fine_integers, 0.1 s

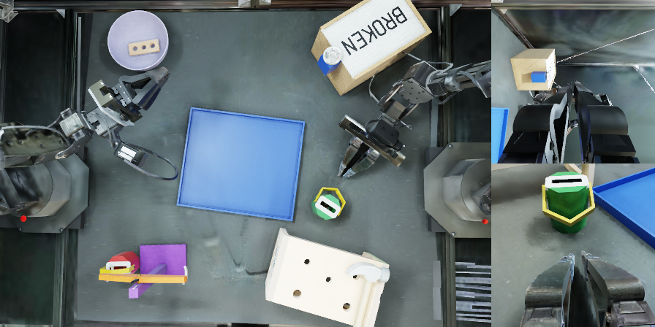R 36 -199 19, -77 55 -31, 58 81 0, 6. L 196 157 220, 52 -85 0, 1 0 100, 0. Camera 0 -8 853, 7 3 -100, 1 -100 -3
3551,-19915,1878,-5833,-18155,-4226,574,19580,15706,21989,15289,4363,4280,0

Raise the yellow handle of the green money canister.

3225,-20090,1963,-5777,-18096,-4064,488,19584,15701,21973,15281,4370,4273,0
